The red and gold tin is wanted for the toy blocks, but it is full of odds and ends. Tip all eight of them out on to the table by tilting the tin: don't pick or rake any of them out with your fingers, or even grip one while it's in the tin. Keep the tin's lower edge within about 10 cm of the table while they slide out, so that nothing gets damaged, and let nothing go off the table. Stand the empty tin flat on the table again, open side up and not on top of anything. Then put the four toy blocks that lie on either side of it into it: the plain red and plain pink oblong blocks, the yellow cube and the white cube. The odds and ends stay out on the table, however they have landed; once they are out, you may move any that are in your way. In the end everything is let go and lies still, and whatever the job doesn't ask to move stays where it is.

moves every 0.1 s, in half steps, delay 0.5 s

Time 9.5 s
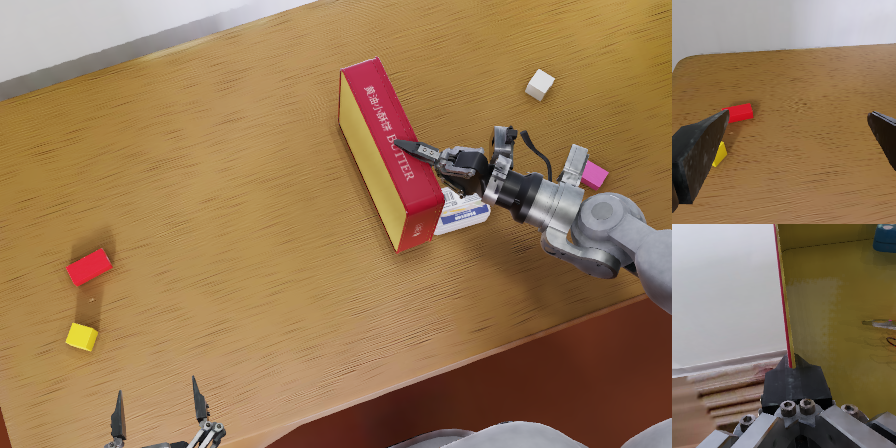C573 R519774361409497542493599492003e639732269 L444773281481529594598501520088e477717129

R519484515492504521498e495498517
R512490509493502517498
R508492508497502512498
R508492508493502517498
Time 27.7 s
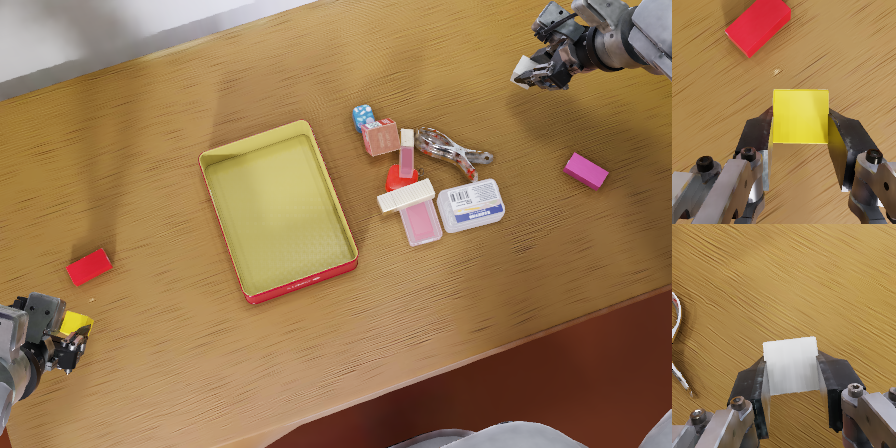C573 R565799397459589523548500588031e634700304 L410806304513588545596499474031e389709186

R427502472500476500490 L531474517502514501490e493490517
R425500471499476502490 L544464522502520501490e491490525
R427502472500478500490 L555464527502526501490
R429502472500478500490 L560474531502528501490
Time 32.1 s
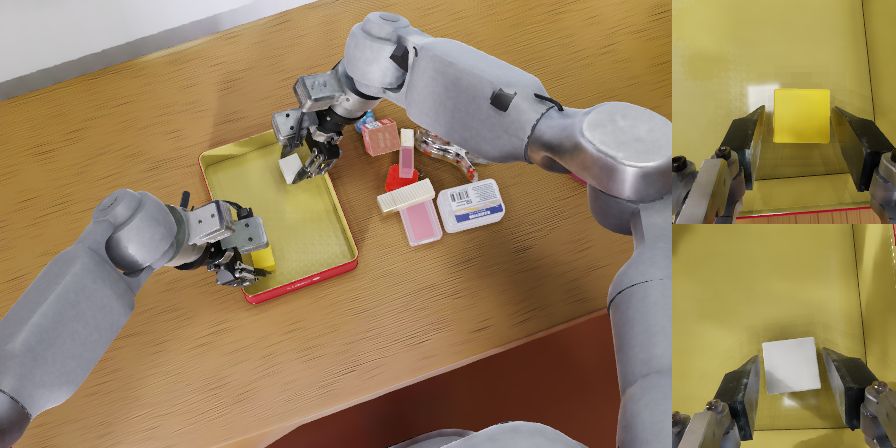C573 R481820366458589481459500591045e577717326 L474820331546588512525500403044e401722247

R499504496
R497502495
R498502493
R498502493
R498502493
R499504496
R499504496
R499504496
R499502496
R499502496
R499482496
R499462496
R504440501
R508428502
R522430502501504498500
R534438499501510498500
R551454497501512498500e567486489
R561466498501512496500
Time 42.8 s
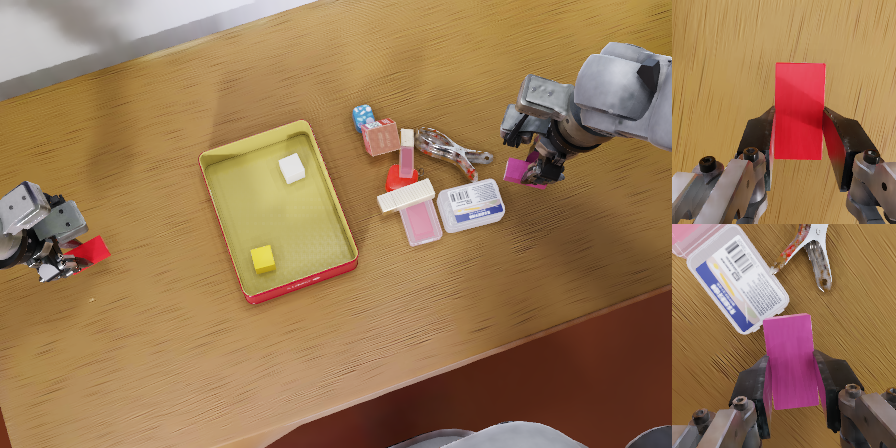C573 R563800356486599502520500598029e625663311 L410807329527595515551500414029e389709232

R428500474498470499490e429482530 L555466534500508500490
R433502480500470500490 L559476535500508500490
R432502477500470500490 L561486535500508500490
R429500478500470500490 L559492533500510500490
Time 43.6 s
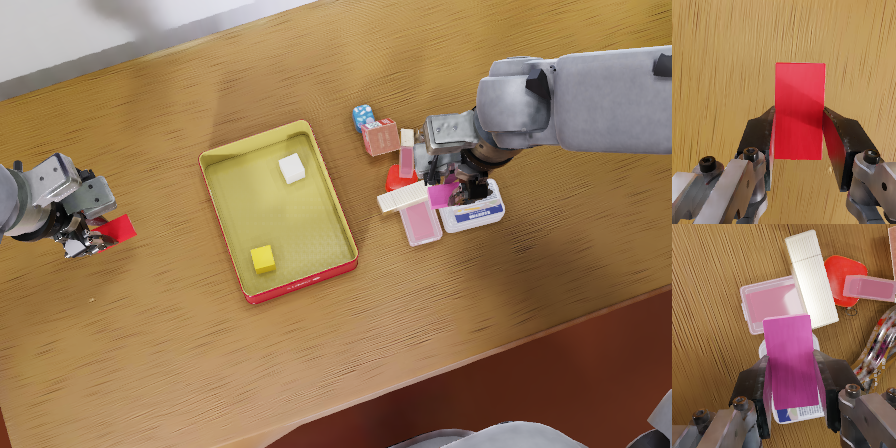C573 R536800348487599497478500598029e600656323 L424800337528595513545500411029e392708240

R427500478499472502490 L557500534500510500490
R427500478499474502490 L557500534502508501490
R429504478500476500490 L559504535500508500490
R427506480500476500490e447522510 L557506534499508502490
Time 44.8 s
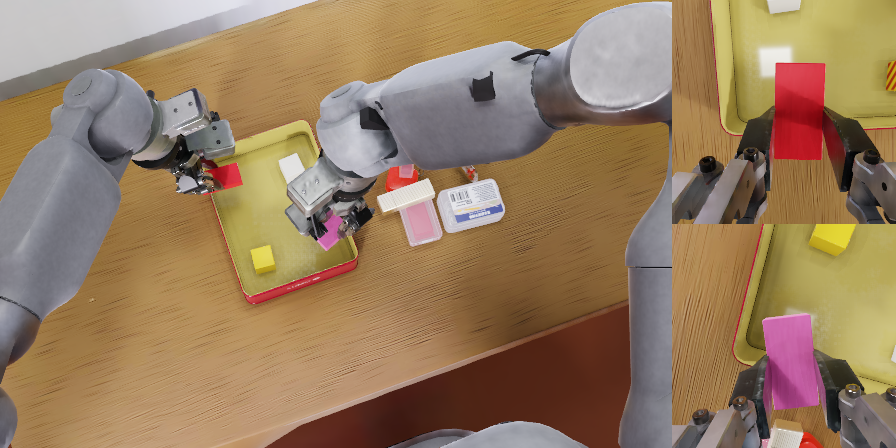C573 R495804337490599491430500571029e566663331 L460803357530595509527500404029e410713267

R491530495 L502532499
R495524496e507534504 L500526500
R498520499e514534504 L500522500
R497518495 L502520501
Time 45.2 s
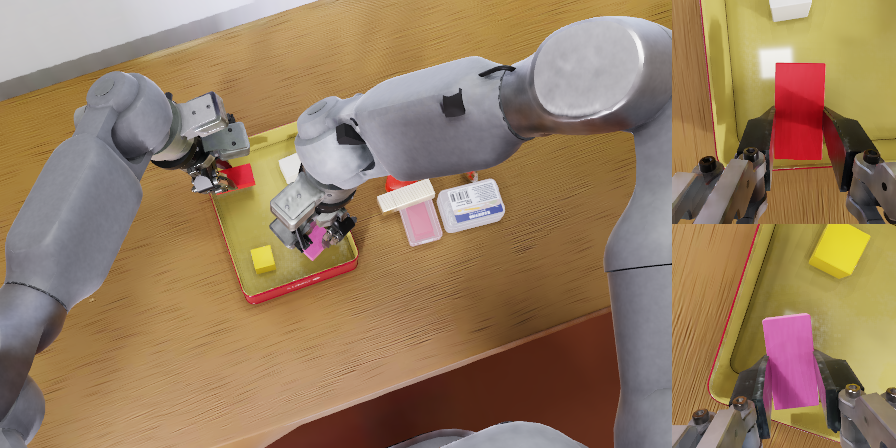C573 R492812336491599490427500569029e562671332 L462811359530595508527500404029e415716269

R497516497 L500518500
R496514499 L500516500
R496514499 L500516500
R496514499e508522502 L502516501
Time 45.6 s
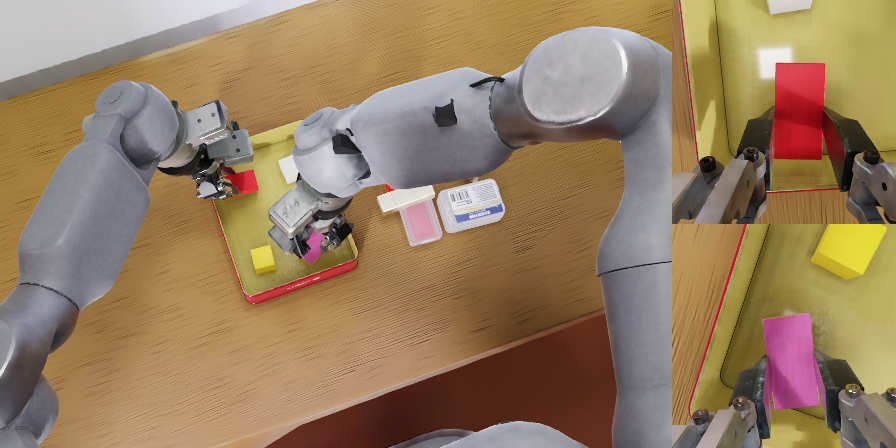C573 R492818335491599490427500568029e561676333 L462817359530595508527500404029e417719270

R498510499e512522501 L502514499
R497504497499502502516 L501508498500502500516
R499504498500500500516 L500504500500502500516
R499502496500500500513 L500502500500500500513
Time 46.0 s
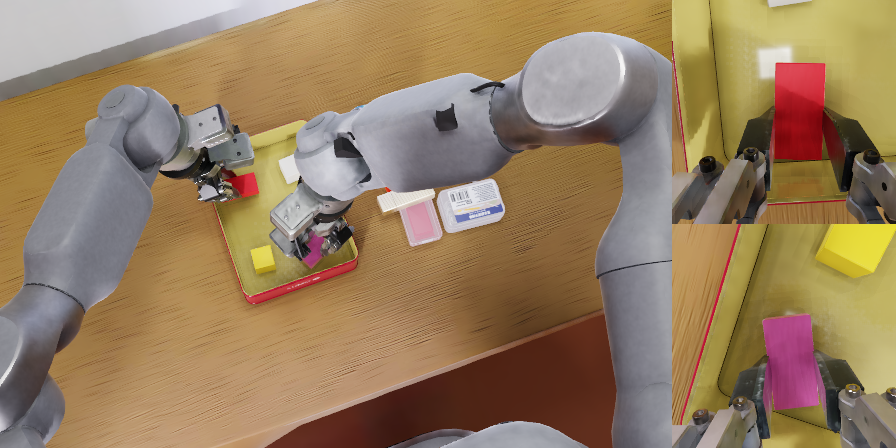C573 R492820335491599490427500569029e562680333 L462819359530595508527500404029e418720270

R497502497500500500505 L502502501500500500505
hold
hold
hold
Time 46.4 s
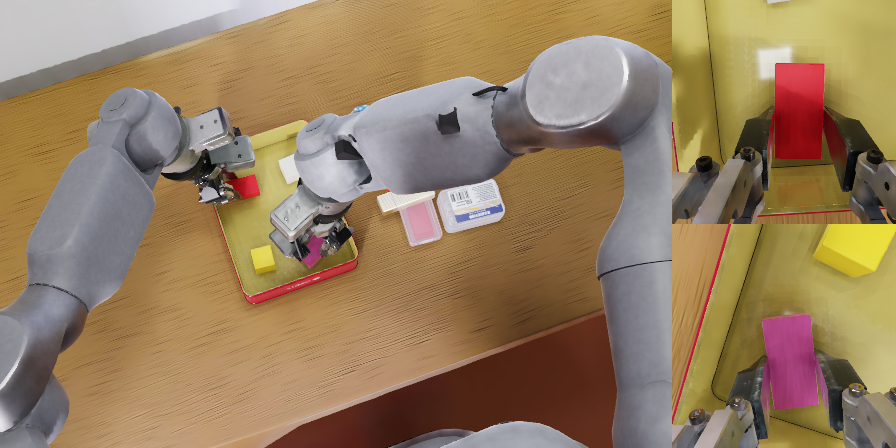C573 R492822335491599490427500569040e563682333 L462821359530595508526500404040e419721270

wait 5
R500478500 L501480498
R502458501 L501460498
R506438502 L496438499
R512430501 L493426496
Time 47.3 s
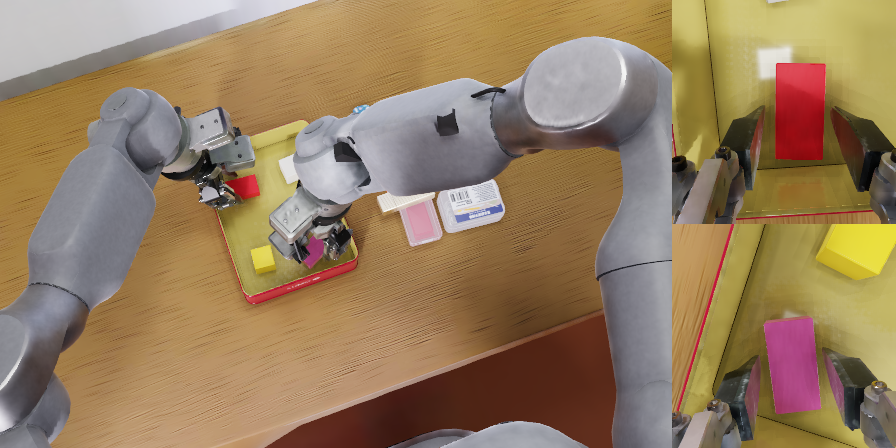C573 R491822335491599490427500569044e563681333 L462821359530595508526500404044e418720270

R523430500e552462498 L485426488
R532434498e559464496 L481432480
R541442493 L473440470
R550448493 L470446465
R566450493 L462444456
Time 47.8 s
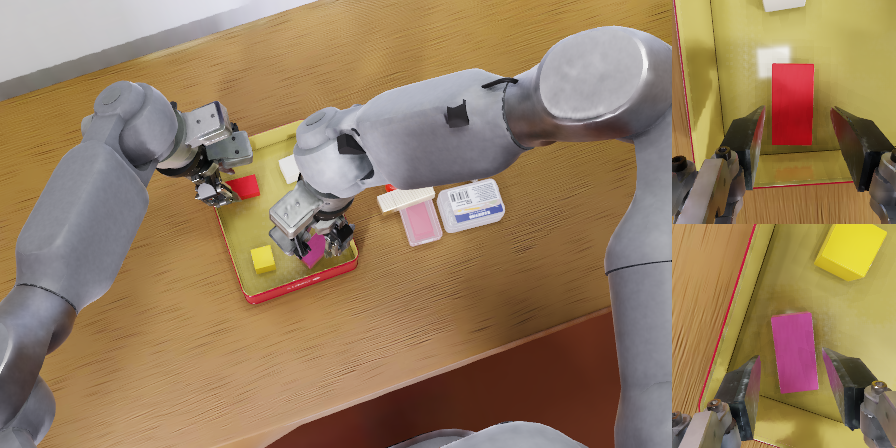C573 R493812335491599490427500569044e567676333 L461811357530595507527499404044e414717268

R575448492 L457442451
R547466494 L474462472
R515488498 L498484493
R503498497 L507496498
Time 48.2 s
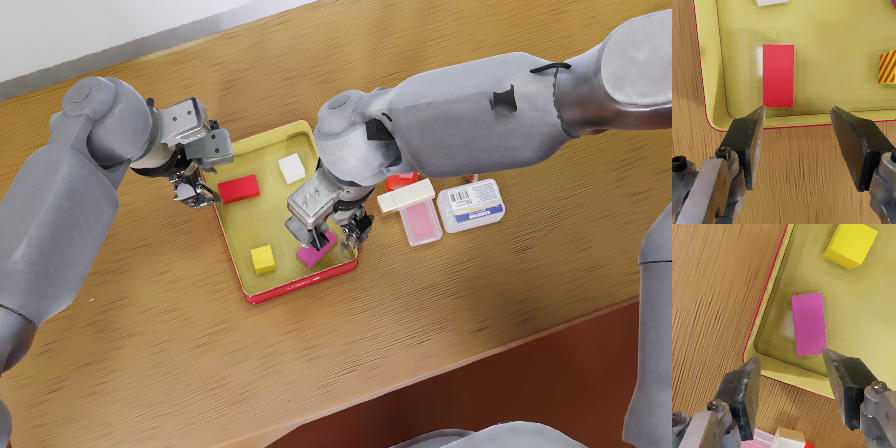C573 R500800334491599490427500569044e578668332 L455800351530595508527499404044e406711262

R504500499 L502496499
hold
hold
hold
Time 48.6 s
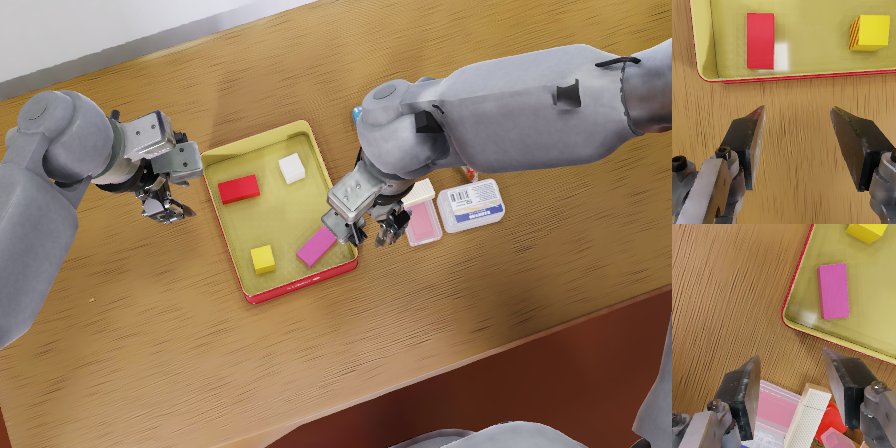C573 R509793333491599490427500569044e588662329 L449793345530595508526500404044e399708255

hold
hold
hold
hold
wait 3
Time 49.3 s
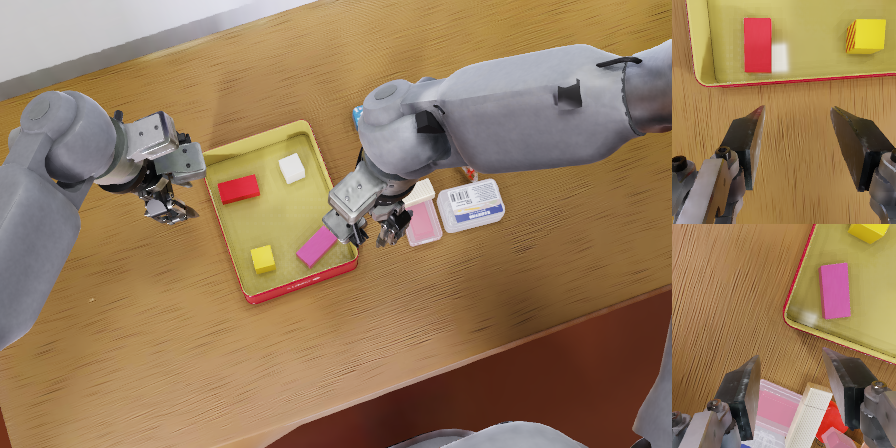C573 R510793333491599490427500569044e588662329 L450793345530595508526500404044e399708255

hold
hold
hold
hold
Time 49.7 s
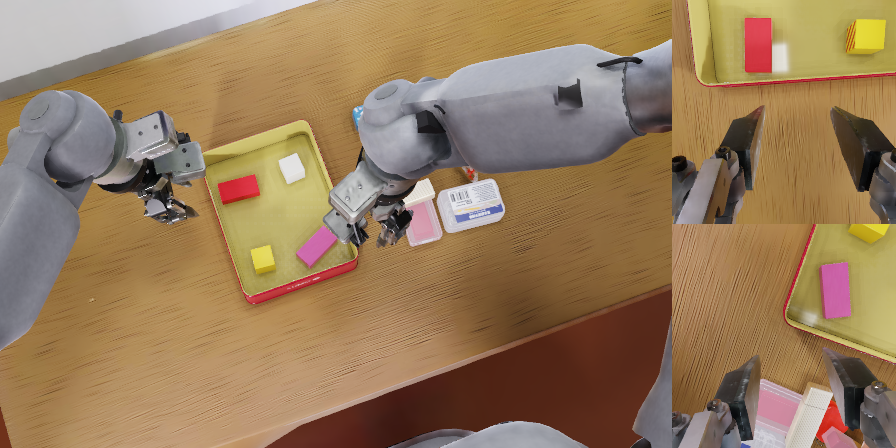C573 R510793333491599490427500569044e588662329 L450793345530595508526500404044e399707255

hold
hold
hold
hold
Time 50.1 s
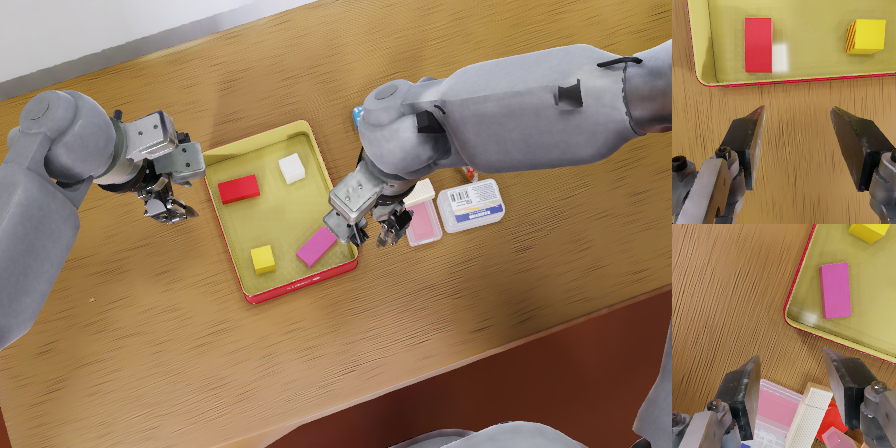C573 R510793333491599490427500569044e588662329 L450793345530595508526500404044e399707255

hold
hold
hold
hold
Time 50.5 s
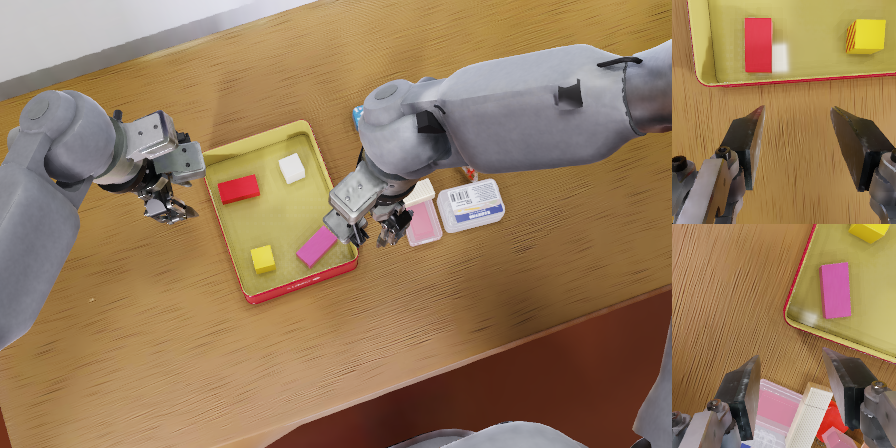C573 R510793333491599490427500569044e588662329 L450793345530595508526500404044e399707255

done
